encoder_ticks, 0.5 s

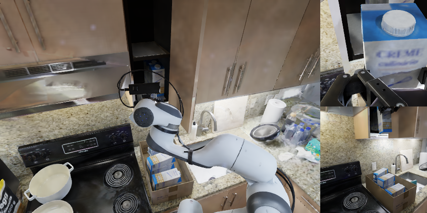R joints 70 -53 -31 -131 -84 116 -113, 520 72 694, 90 -15 -40, -15 -99 3, 67. Camera -253 157 1198, 81 -15 -57, -18 -98 -1
2844,1444,1691,559,1093,3373,763,67

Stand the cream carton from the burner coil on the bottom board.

2953,1374,1576,679,1105,3519,541,27
